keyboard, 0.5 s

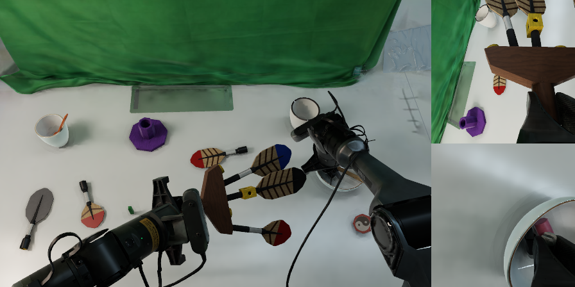R 298 777 407, 33 93 16, 85 -37 37, 12. L -34 612 228, 47 68 57, 20 55 -81, 22. Camera 824, 1 86 51, 100 -2 0

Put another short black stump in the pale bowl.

R> r7 z15 L> d21 f62 s12 k9 q4 l8 x22
